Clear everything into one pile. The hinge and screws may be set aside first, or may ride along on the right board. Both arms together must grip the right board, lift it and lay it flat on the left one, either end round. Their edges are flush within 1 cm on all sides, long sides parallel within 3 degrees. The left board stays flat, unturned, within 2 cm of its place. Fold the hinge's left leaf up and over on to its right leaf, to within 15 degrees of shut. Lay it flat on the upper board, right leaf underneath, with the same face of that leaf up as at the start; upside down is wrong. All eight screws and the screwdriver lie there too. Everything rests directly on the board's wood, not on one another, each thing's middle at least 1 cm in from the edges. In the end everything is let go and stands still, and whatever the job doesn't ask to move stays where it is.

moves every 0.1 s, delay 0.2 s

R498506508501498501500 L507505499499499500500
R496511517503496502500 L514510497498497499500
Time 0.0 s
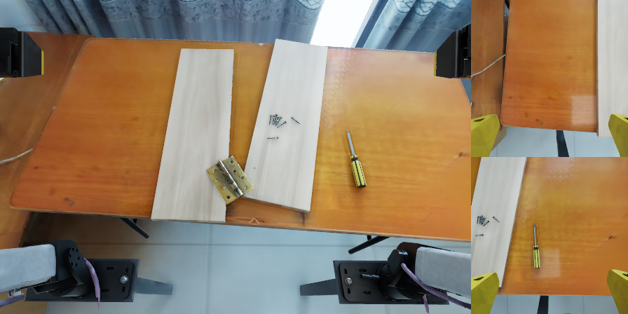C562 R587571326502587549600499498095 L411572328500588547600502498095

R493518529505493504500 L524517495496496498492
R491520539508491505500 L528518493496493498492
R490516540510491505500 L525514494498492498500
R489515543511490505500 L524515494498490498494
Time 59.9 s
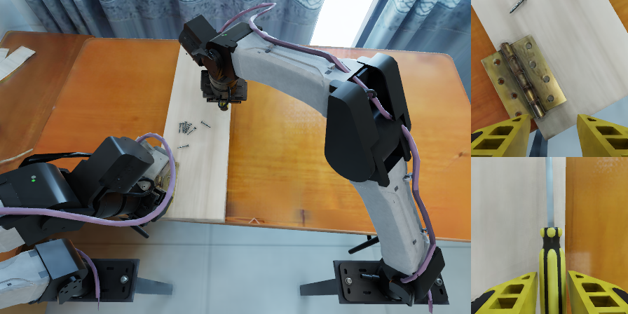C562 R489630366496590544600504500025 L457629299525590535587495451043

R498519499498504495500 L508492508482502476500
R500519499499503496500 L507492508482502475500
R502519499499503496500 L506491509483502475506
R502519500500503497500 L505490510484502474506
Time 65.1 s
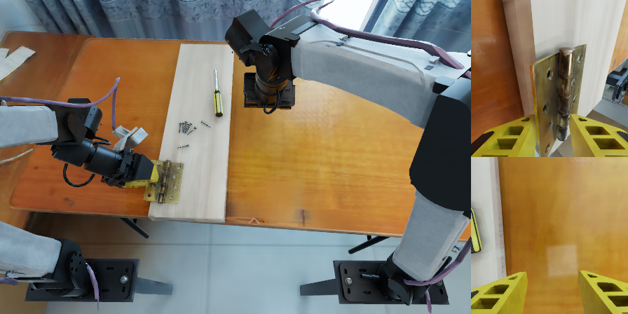C562 R518621351505591540600497494044 L451639310570570492570429494026

R518476496504497503500 L496492505503499500492
R506483500503497503500 L496493505502499500492
R498489502502497502500 L498492505503499505493
R497492502501497502500 L499491504503498510495
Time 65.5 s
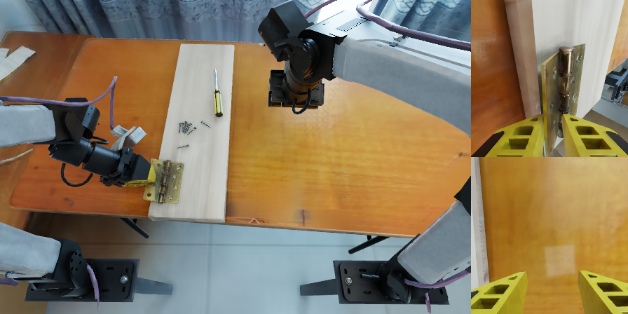C562 R528616348504591542600499494044 L450638310571570492570429494014

R497492502501498502500 L500490504504498518495
R497492502501498502500 L501489505503498523495
R497492502502498502500 L500492505502497527500
R498492502 L497494506502494528500
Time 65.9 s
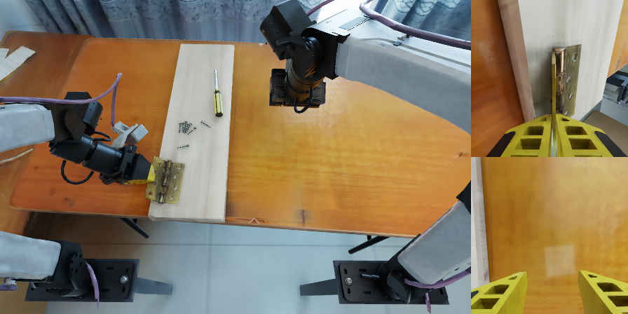C562 R528615348503591542600499495044 L452636310564577493576436490002

R498492503 L496495506503493529500
R498492503 L495494507504492530506
R498493503 L495494508504492530500
R499495502 L495494508505492530500
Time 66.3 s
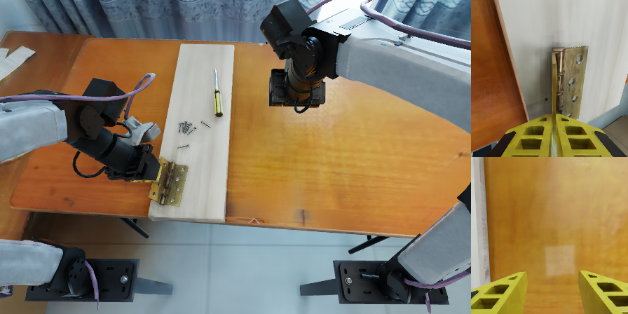C562 R528615348502591542600500497044 L455635309539592493591460486002

R499497502 L494495508505491530500
L493497508505491531500
L493497508505492531500
L493496508506492531500
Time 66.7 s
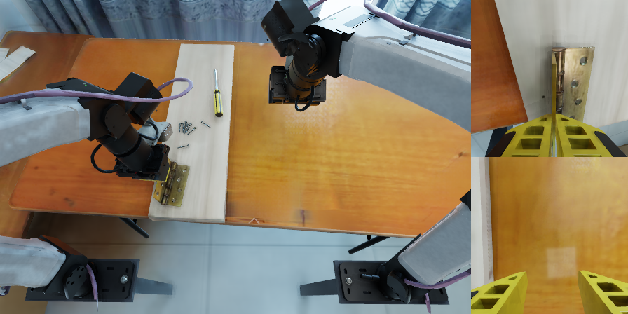C562 R527613349501590543600501497044 L458634309513599495598486485002

L493497508507493531500
L493497508507493531500
L493498508507493530500
L492498508508494529500
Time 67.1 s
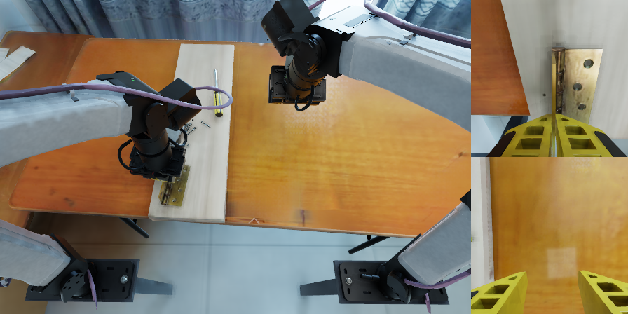C562 R527613349501590543600501497044 L460634309485599497598514485002

L491498507508495524500
L490498507508495520500
L494500507507496514514
L499501507506496510512
